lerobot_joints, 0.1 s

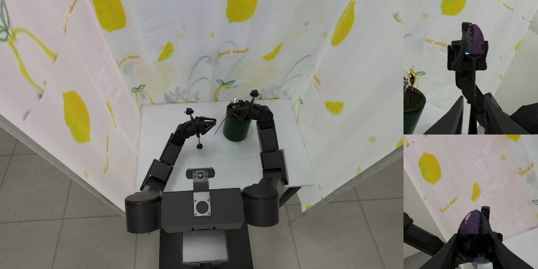R joints -35 24 8 -86 -114 35 71, 453 -151 378, 6 97 23, 90 5 -43, 36. L joints 31 -4 -28 81 86 -43 -41, 433 -75 307, 3 -93 37, -88 15 45, 23. Camera -198 -1 1287, 50 -1 -87, -5 -100 -2
{"right_j1.pos": -35.5, "right_j2.pos": 24.3, "right_j3.pos": 8.1, "right_j4.pos": -86.4, "right_j5.pos": -114.0, "right_j6.pos": 35.4, "right_j7.pos": 71.1, "right_grip.pos": 36, "left_j1.pos": 31.5, "left_j2.pos": -4.3, "left_j3.pos": -28.1, "left_j4.pos": 80.7, "left_j5.pos": 85.9, "left_j6.pos": -42.9, "left_j7.pos": -41.2, "left_grip.pos": 23}

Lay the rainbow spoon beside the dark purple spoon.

{"right_j1.pos": -35.3, "right_j2.pos": 24.0, "right_j3.pos": 8.3, "right_j4.pos": -86.6, "right_j5.pos": -113.7, "right_j6.pos": 35.2, "right_j7.pos": 70.9, "right_grip.pos": 0, "left_j1.pos": 31.5, "left_j2.pos": -3.8, "left_j3.pos": -28.2, "left_j4.pos": 80.3, "left_j5.pos": 85.8, "left_j6.pos": -43.1, "left_j7.pos": -41.2, "left_grip.pos": 24}
